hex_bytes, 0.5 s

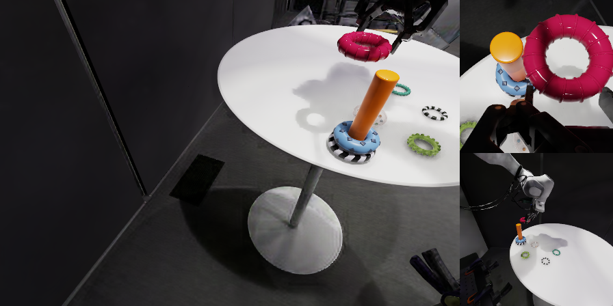R 289 207 497, -39 86 -32, -63 0 78, 73. Camera 414, 0 73 69, 100 -1 0

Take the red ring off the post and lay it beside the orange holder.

67F8FDA14800800800971
